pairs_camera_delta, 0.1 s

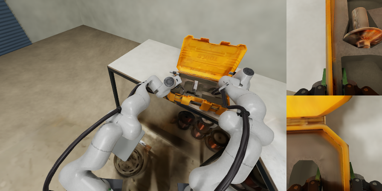R 743 -49 1167, 13 32 94, 93 29 -23, 41. L 261 -92 1189, 25 0 97, 93 29 -24, 24. Camera 1938, 2 -67 -74

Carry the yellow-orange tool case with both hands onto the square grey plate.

R: position x=-11 y=-1 z=-3 rotation rx=-0.2 ry=+0.7 rz=+0.1 grip=-40 | L: position x=-10 y=-4 z=+2 rotation rx=+0.1 ry=+0.4 rz=+0.9 grip=-24
